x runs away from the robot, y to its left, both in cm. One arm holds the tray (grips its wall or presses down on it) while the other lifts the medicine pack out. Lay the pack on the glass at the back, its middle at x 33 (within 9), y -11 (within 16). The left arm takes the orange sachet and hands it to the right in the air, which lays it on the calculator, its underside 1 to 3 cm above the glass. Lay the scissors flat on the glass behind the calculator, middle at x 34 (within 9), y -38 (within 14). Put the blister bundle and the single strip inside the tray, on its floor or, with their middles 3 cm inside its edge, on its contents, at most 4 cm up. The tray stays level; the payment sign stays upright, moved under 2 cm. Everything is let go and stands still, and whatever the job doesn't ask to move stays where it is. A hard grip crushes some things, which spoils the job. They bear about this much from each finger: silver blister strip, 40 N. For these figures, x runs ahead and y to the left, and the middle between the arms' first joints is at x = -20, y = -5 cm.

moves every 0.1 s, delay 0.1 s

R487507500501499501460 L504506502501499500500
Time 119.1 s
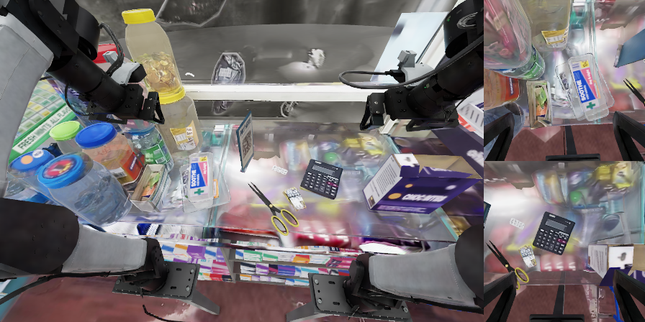C546 R578565338500589546600503493099 L432561349506588547600497492098

R473514500502498503460 L508512504502498500500
R463517499504497504460 L511516504503497500500
R475506497505500503469 L508507499503497500500
R475505496505501503480 L508505498504496501500
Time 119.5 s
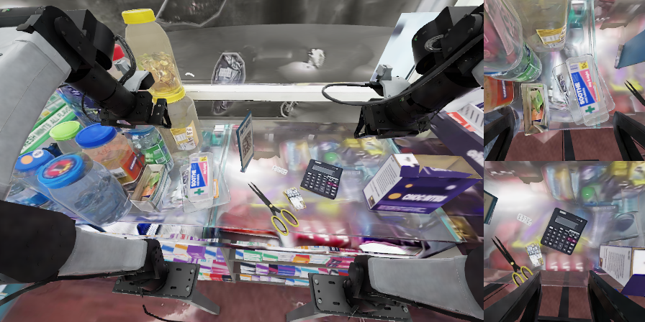C546 R569571339495589545600506498041 L435567351506588547600497492098

R471508499506500503495 L509507501505496501500
R464514498505499504500 L511512502504496501500
R476507497504501503500 L506507500503496500500
R477507497504502503500 L506507500503496500500
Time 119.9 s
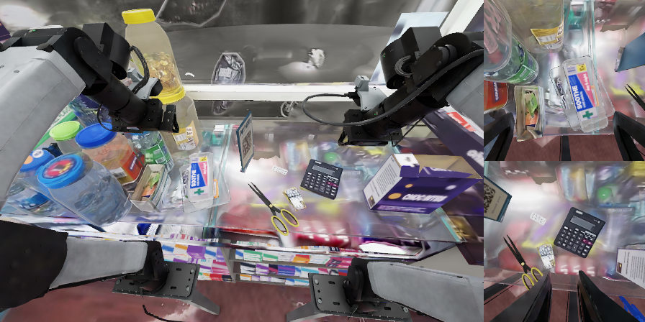C546 R559576338491588547600509502028 L438572352505587549600498494098

R473509499506502503500 L508507502505496500500
R465514498505500504500 L511511502505496501500
R478508498504502503500 L506507500504496501500
R478507499504502503500 L505507500504495501500
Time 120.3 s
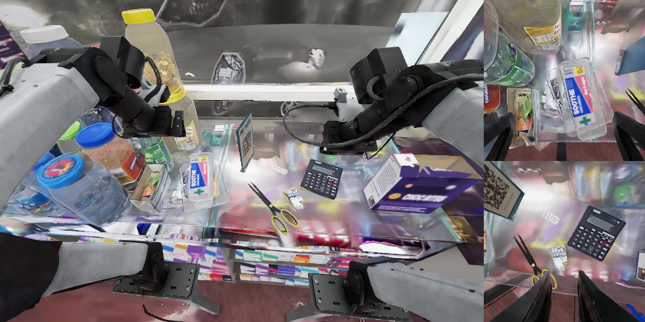C546 R549582338487586549599512506028 L441576353503586551600498496098

R474508500505502504500 L507507503505495500500
R466513499505500505500 L510511503505496500500
R479508498504502504500 L506507501503496500500
R479508498504502503500 L505507501503496501500
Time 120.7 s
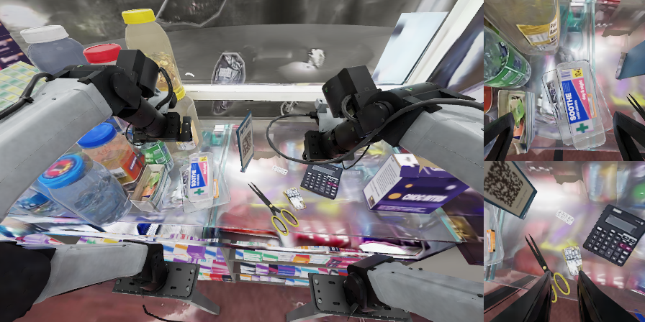C546 R540587338483584551599514508028 L444580354502585553600499499098

R474508500506501504500 L507507503505496501500
R466512500506500505500 L509512503505496501500
R479508499504502503500 L505507501504496500500
R479509500503502503500 L504506501504495500500
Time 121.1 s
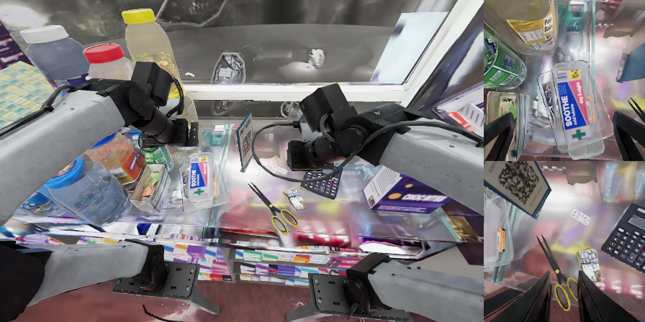C546 R530592338479582553598518512028 L447585355500584554600499501098

R473511502504502503500 L506507503506495500500
R466518501503500504500 L508512503505495500500
R478514501502501502500 L504508501504496501500
R479514501502502502500 L502508502504496501500
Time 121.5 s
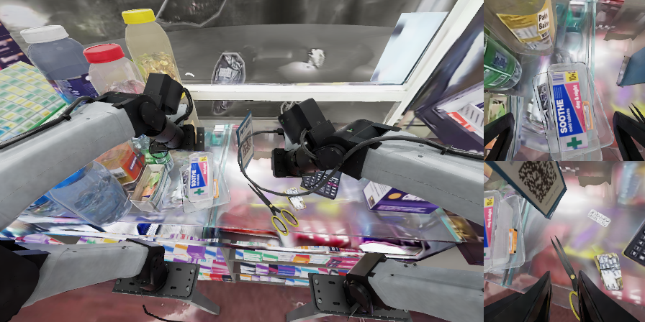C546 R519597337474579555597521515028 L450591356498582557600499504098

R473514503504501503500 L503510504505496501500
R467519502504500504500 L505514503505496501500
R480516501 L503509501503496500500
R480516502502501502500 L502510501503496500500
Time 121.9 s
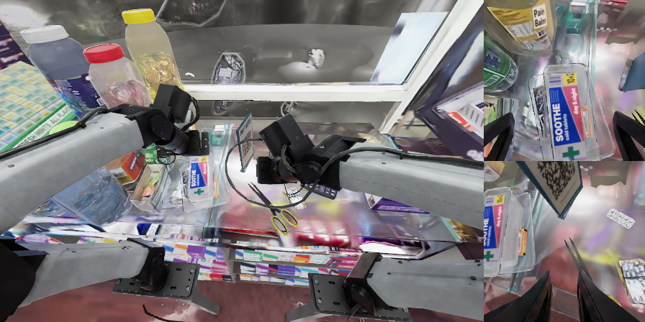C546 R509603338470576557595524518028 L452595357496580559600500507098

R475517505503500503500 L503512504504496500500
R468523504503499503500 L504518503504496501500
R480519501 L502513502502496501500
R481519503502500502500 L500515502502496502500
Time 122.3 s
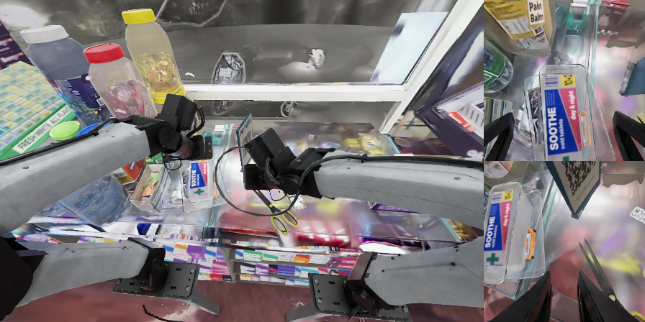C546 R500609339466574558594527521028 L453600358495578562600499509098

R477519507504499503500 L500516504503496501500
R474525506503498503500 L501519502502496502500
R482522502 L500515501501497502500
R486518503501500501500 L500512502502497501500
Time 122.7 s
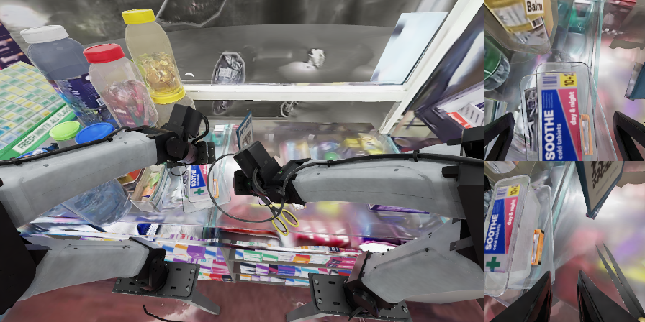C546 R492617341462571559592529525028 L454606359493577563599499512098

R486512505503500502500 L499509502503497501500
R487514505 L499510501502497501500
R490514503501500501500 L499509501
R491510503 L499507501
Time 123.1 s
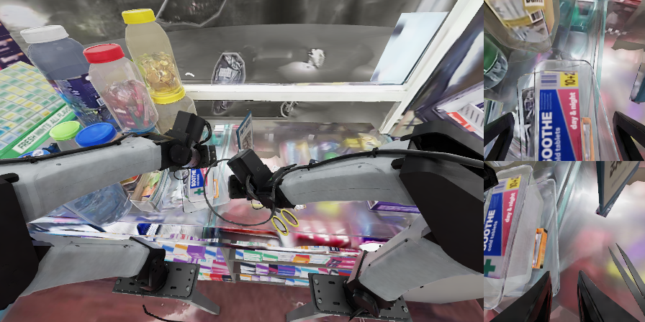C546 R488621342460569560592530526028 L453609360491576564599499514098

R492507502502500501500 L500506501
R492506502 L500505501
R493506502502499501500 L500505501502499501500
R494506503 L500505501
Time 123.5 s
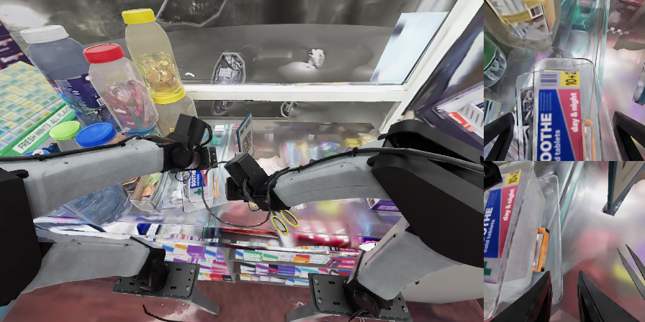C546 R485624343459568560591531527028 L453611360491576564599499515098

R494506502 L500505500
R495505501 L500503500
R496502501
R496499501
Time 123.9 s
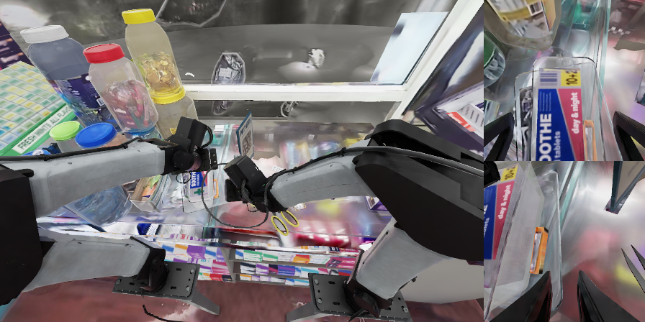C546 R484627344459568560591531527028 L453612360490575565599499516098

R496498501
R496498501
R496498501
R497498501
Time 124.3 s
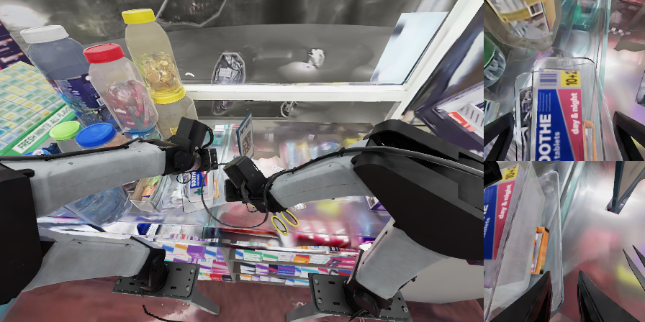C546 R484627343458568560591532527028 L453612360490575566599500516098

R498498501
R499497502
R499498501
R499498501
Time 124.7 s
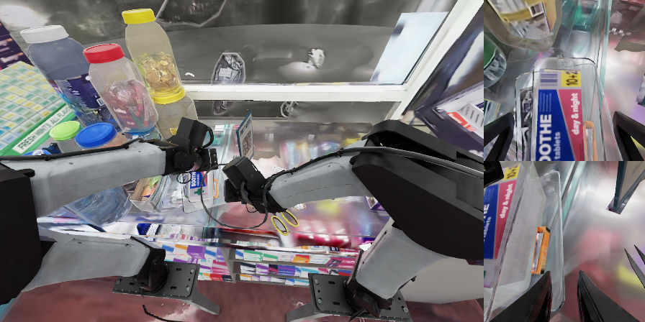C546 R484627343458568560591531528028 L453612360489575566599500516098

R499498501
R499498501
R499498501
R499498501
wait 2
R496503501500501501500 L502504500500499500500
R492507502500502501500 L503508500
R490514504 L502516499
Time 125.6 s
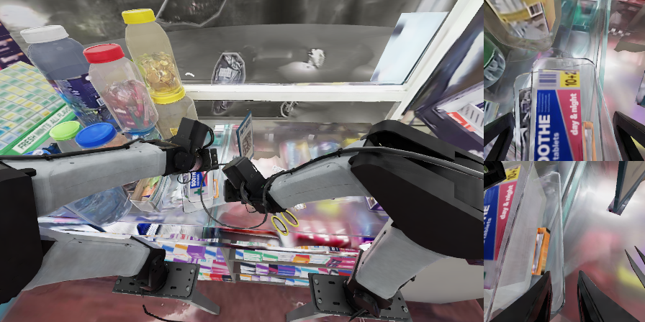C546 R483627344458567561591531528028 L454613360490574566599500516098

R491514507 L499520499
R493512508 L498520498
R494509507 L498517498
R495506507 L498513499
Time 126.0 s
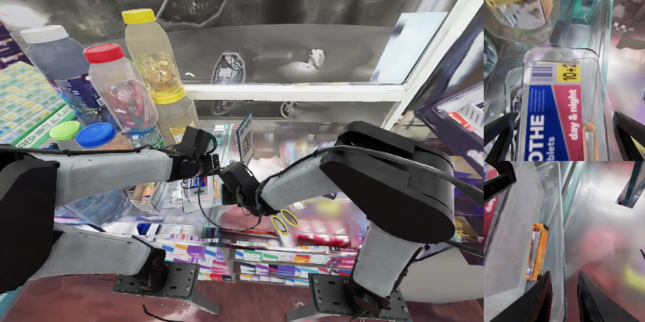C546 R481633345459568561591531527028 L454619360489574566599499516098

R496505506 L499510500
R496504506 L499509500
R497504506 L499509500
R497504506 L499509499
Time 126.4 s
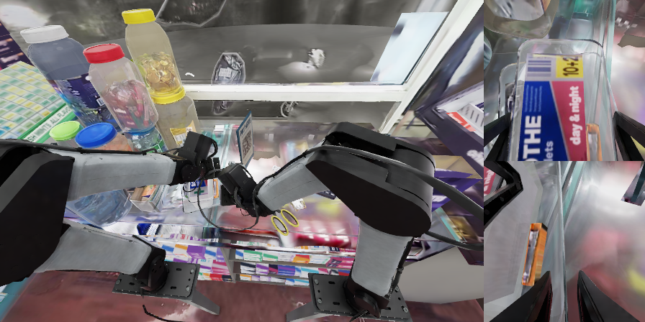C546 R479635346459568561591531527028 L454623360489574566599499517098

R497504506 L498508499
R498502505 L499505499
R499500504 L499502500
R500499503
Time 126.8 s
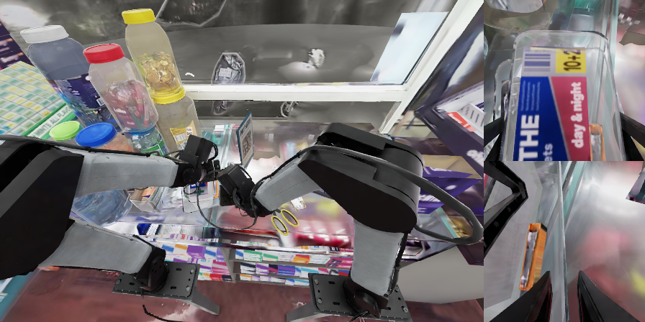C546 R478637346459567561591531527028 L454625360489575566599500517098

R500499503
R500500503
R499499503
hold
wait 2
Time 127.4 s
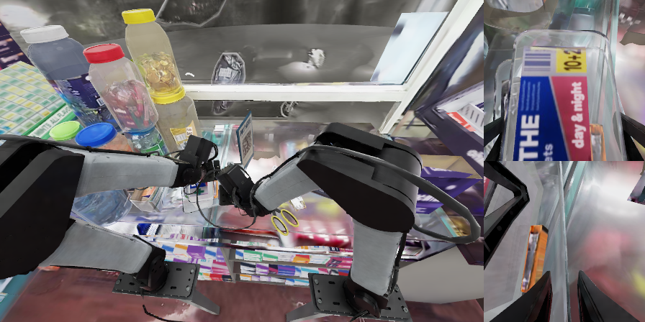C546 R478637347458567561591532527028 L454625360489575566599500517098

hold
R500500500500500500493 L500500500500500500493
R501500500500500500493 L500500500500500500493
R501500500500500500486 L500500500500500500486
R501500500500500500487 L500500500500500500486
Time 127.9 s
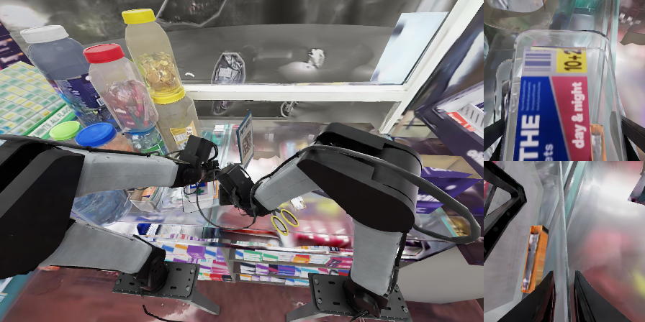C546 R478637347458567561591532527019 L454625360489575566599500517089

R501500500500500500490 L500500500500500500486
R501501500500500499492 L500500500500500500486
R501501499500500499495 L500500500500500500486
R501501499500499499495 L500500500500500500486
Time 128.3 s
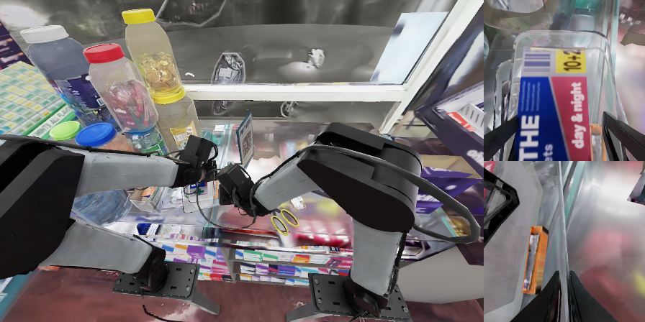C546 R478636347458567562591532526011 L454625360489575566599500517076

L500500500500500500493
L500500500500500500493
R500502499 L502487505503500499493
R500502499 L504478509505500498490
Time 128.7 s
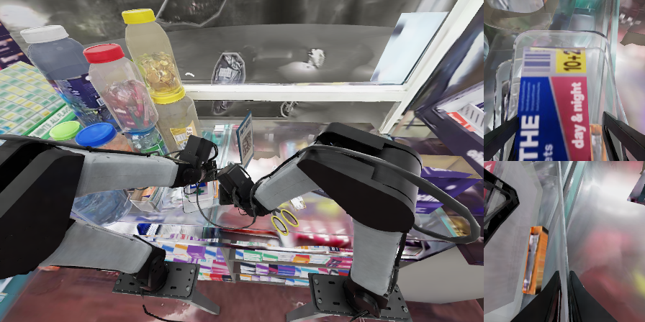C546 R478636347458567562591533526011 L454625360489575566599500517076

R501503499 L505470512507500497490
R501503499 L506469513508500496490
R501503499 L506464513508500496490
R501503499 L505461512507500497490
